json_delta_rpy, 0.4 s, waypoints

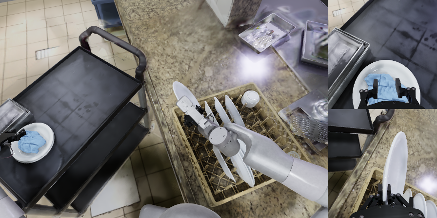R 505 50 298, 64 48 -59, 76 -52 39, 7. L 309 769 188, 72 15 -67, 21 -98 0, 34. Camera 92 61 1041, 48 10 -87, 21 -98 0

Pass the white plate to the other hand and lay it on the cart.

{"right": {"position": {"x": -23.7, "y": 66.0, "z": 46.9}, "rotation": {"roll": -19.1, "pitch": -24.6, "yaw": 23.0}, "grip": 0.00}, "left": {"position": {"x": -0.2, "y": 0.2, "z": -0.2}, "rotation": {"roll": 0.0, "pitch": 0.0, "yaw": -0.1}, "grip": 0.49}}
